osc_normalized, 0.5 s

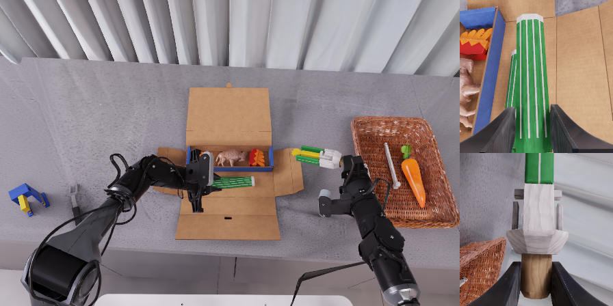R 350 -286 183, 95 0 -32, 31 25 92, 22. L 342 28 73, 19 -67 -72, -98 -8 -19, 25. Camera -3 -10 854, 49 0 -87, 1 -100 0

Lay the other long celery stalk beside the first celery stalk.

[-0.027, -0.196, -0.070, 0.332, 0.070, -0.367, 1.00, -0.002, 0.000, 0.002, 0.005, -0.001, 0.001, 1.00]
